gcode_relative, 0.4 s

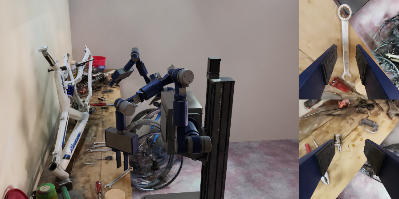R 421 -674 137, 49 -49 -72, -71 -71 0, 50. L 389 355 56, -1 1 -100, -78 63 1, 31. Base. Head 0 42. Camera 402 1659 855, -10 -93 -34, -99 10 0

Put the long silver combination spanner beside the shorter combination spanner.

T1 G91 G1 X0.0 Y0.0 Z0.0 A0.0 B0.0 C0.0 S49.8
T2 G91 G1 X5.1 Y4.3 Z-5.3 A0.0 B-0.6 C0.4 S31.5
